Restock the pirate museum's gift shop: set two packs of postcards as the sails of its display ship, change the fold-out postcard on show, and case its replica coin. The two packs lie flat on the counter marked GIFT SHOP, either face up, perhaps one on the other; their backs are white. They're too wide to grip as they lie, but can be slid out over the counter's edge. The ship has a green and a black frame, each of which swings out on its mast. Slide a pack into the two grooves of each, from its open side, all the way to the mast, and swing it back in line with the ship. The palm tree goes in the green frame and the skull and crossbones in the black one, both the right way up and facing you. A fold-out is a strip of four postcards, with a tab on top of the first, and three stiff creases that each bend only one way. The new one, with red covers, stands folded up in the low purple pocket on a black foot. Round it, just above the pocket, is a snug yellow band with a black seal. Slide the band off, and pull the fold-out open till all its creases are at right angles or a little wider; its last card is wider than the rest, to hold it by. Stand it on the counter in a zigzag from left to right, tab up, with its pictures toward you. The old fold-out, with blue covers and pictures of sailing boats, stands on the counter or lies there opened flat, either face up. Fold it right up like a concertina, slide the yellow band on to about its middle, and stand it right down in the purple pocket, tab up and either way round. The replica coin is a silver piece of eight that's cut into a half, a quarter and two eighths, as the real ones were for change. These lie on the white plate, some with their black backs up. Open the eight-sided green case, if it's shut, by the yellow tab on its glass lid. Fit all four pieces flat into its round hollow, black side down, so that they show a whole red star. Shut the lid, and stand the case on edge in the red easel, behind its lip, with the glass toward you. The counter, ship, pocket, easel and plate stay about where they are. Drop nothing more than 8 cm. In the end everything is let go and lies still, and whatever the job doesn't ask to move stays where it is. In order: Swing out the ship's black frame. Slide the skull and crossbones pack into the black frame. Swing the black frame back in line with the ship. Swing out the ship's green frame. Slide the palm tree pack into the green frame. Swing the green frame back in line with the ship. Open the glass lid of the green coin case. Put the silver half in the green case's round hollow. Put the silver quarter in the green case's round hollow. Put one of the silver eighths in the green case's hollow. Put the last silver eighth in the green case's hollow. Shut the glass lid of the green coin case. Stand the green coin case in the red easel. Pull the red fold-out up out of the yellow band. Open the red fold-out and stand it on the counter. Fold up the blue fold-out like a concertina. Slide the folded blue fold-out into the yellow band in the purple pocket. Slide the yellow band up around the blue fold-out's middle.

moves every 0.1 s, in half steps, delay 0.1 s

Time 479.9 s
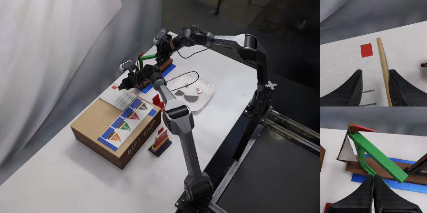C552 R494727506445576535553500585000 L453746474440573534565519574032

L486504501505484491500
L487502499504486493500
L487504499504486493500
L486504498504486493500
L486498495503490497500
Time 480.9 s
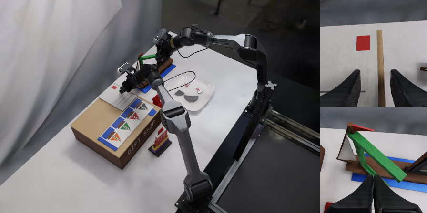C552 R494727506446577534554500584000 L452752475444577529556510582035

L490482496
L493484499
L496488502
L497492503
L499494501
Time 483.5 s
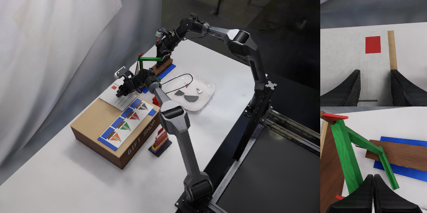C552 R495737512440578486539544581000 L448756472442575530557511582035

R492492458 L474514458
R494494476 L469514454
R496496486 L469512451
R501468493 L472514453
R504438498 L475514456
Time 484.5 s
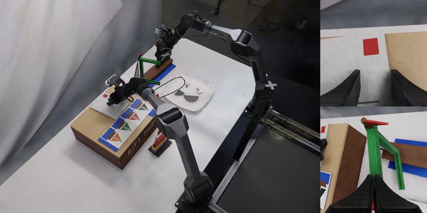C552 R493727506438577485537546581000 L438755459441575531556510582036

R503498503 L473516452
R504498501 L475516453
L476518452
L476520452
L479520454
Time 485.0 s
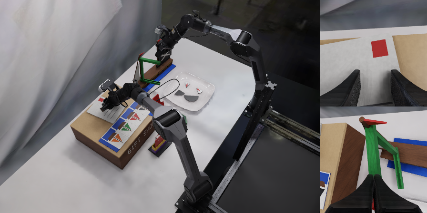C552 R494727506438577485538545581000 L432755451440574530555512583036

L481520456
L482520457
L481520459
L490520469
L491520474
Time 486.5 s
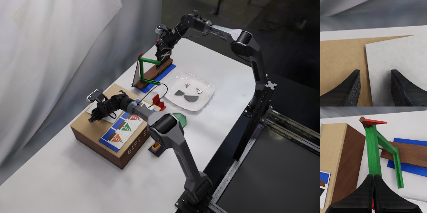C552 R494727506438577486538545581000 L421755436440574530555512582036

L507520493
L507520493
L508520494
L508520494
L508520494
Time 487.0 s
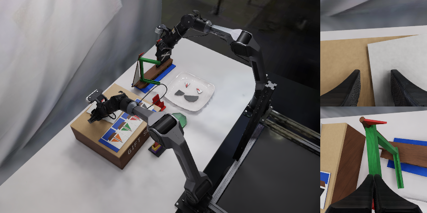C552 R494727506438577486538545581000 L421755436440574530555512582036

L505518494
L505516494
L505516497
L504516496
L504514496
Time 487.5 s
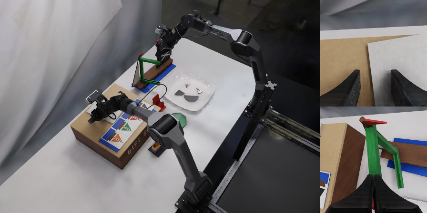C552 R494727506438577486538545581000 L421755436441574530555511583036

L504514496
L504514496
L504512496
L503512497
L503510497
L503510497
L503510497
L503508497
L503508497
L503508497
L501508499
L501506499
L500506497
L500506497
L501506499
L501506499
L501506499
L500506497
L501504499
L501504499
L501504499
L501504499
L501486499
L501466496
L521462519496500502500
L538458542
L534458543500500506500
L540460560503502508500
L547460574506502511500
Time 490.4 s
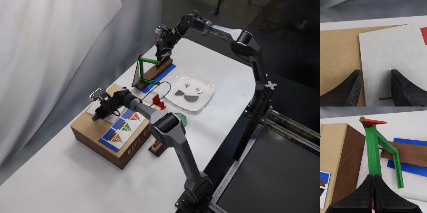C552 R494727506438577486538545581000 L427755437443579524555515582036

L544460577508502512500
L550460585508502512500
L553462588508502512500
L550462582509502511500
L535464566510504509500
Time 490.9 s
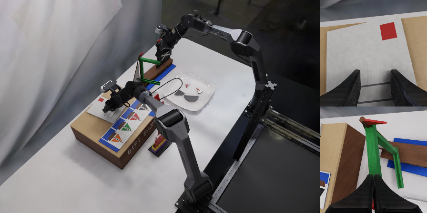C552 R494727506438577486538545581000 L437754448440578520554520582035

L520464550512504508500
L508470539513502506500
L503474535514502505500
L503488535516504506500
L503500535516504506500
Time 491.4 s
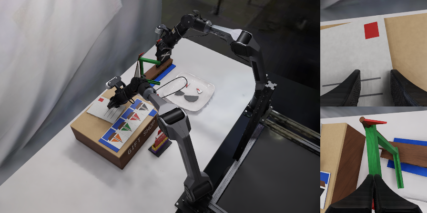C552 R494727506438577486538545581000 L440754451439577518553522582035

L503512532513506506500
L502520528510506504500
L499508528510504504500
L500508527511504502500
L497508521511504502500
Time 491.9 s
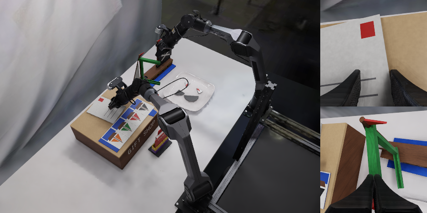C552 R494727506438577486538545581000 L440755452438576520553522582035

L494508516510506501500
L488508508510506501500
L485508502508506500500
L478508494507504501500
L474508487506502500500
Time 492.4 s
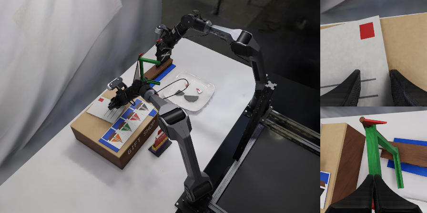C552 R494727506438577486538545581000 L440756452438575523554520582035

L469508478
L464506471
L460506464
L458508457
L455508452
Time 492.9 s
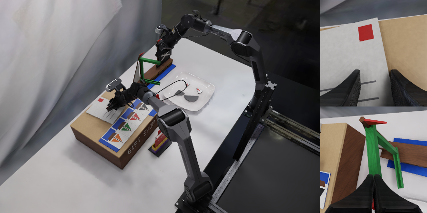C552 R494727506438577486538545581000 L438756451439574528557517580036

L455506449
L455504449
L456504447499494501500
L457504449499494501500
L459504450497494500500
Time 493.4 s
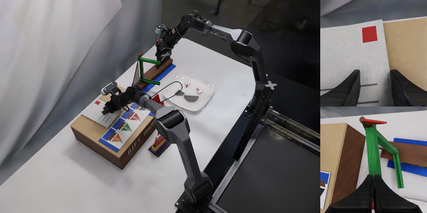C552 R494727506438577486538545581000 L434756446439574529557516581036

L463504454496494502500
L468504455497494500500
L466504457497494500500
L466504457496494502500
L468504458494494500500
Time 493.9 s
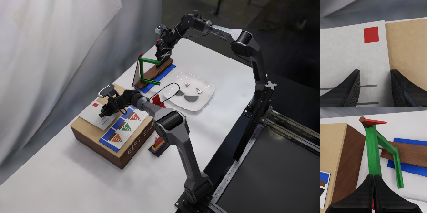C552 R494727506438577486538545581000 L432756443438573529557516581036

L468506458496494499500
L469506456496494499500
L472506459496494499500
L474504463497494500500
L477504469497494500500
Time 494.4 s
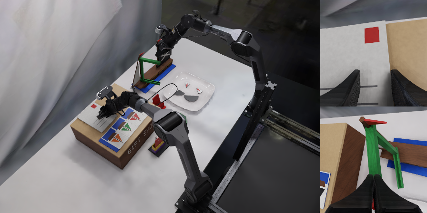C552 R494727506438577486538545581000 L430756441439574529557516580036

L478504470497494500500
L478504470497494500500
L478504470497494500500
L477504472497494500500
L478504470497494500500
L478504470496494502500
L478504470497494500500
L478504470497494500500
L478504470496494502500
L477504472496494502500
L476502467497494500500
L474502463497494500500
L471502461494494500500
L469500459496494502500
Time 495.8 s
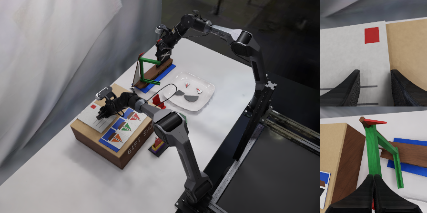C552 R494727506438577486538545581000 L429756440439573529557516580036

L469502456496494499500
L469502454496492499500
L466502451496492499500
L466504448497492500500
L464502447496494502500
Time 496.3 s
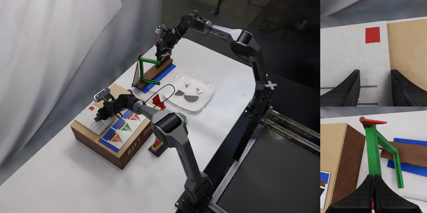C552 R494727506438577486538545581000 L427756437439574529557516580036

L466502448496494502500
L466502448496494502500
L466502448497494500500
L464502447497494500500
L464502447496494499500
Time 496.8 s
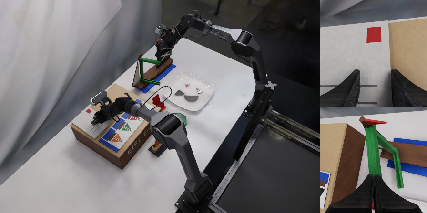C552 R494727506438577486538545581000 L424756433438574528557517580036

L465502450497494500500
L466502451497496500500
L472500456
L474502458496496502500
L472502459496494502500
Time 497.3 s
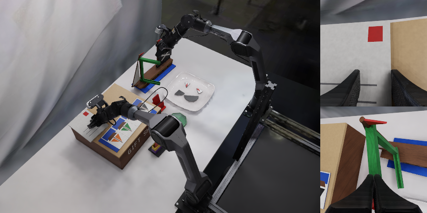C552 R494727506438577486538545581000 L422756429439574528557516581036

L472500456496494502500
L474498460496494502500
L477496463497494500500
L480494469
L480490471
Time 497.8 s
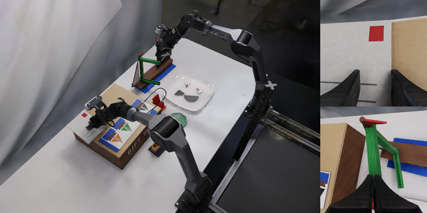C552 R494727506438577486538545581000 L420756426439574528557517581036

L480488471
L481488473496496502500
L481488473496496502500
L481488473496494502500
L481490473497494503500
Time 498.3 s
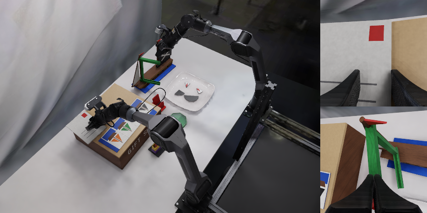C552 R494727506438577486538545581000 L420756426439574528557517580036

L482488476499494501500
L482488476499494501500
L482488476499494501500
L482488476497494503500
L482488476497494503500
L482490476499494501500
L482488476499494501500
L483490477
L485490481
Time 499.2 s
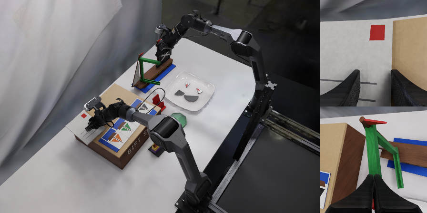C552 R494727506438577486538545581000 L420756425439575527556517581036

L485490484
L486490485
L488490489
L491490495
L496490502
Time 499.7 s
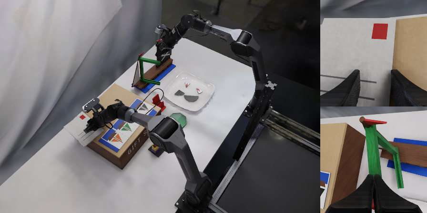C552 R494727506438577486538545581000 L419756422439575525555517582036

L496490504
L496492504
L496492504
L499492504
L497492506
L497492506
L499492504
L499494504
L500494506
L500494506
L500494506
